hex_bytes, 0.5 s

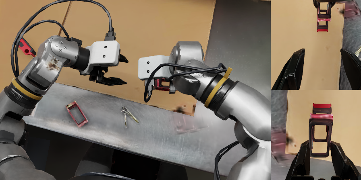R 96 667 180, 0 100 -2, 4 2 100, 27. L -29 635 197, 77 63 -5, -6 -1 -100, 49. Camera 721, 0 97 23, 100 0 0

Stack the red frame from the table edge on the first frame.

83B8057FF8037FD82BD06800800800800800800644
